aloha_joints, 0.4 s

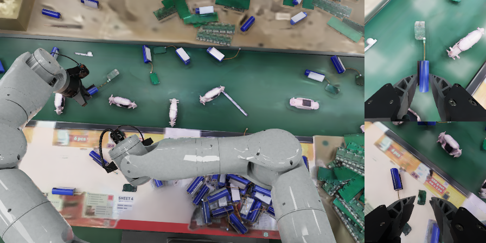R joints -22 -96 -6 -88 131 29 -73, 311 216 57, 28 23 -93, 62 -78 -1, 37. L joints 174 44 -129 -54 -70 16 -45, 517 385 22, 19 -22 -96, -77 -64 0, 22. Camera 92 40 1037, 32 2 -95, 6 -100 0
[3.039, 0.760, -2.249, -0.935, -1.213, 0.281, -0.783, 0.28, -0.389, -1.678, -0.099, -1.543, 2.290, 0.504, -1.267, 0.46]

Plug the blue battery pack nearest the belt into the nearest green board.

[3.029, 0.800, -2.162, -0.913, -1.295, 0.238, -0.770, 0.00, -0.404, -1.696, -0.097, -1.527, 2.311, 0.468, -1.305, 0.47]
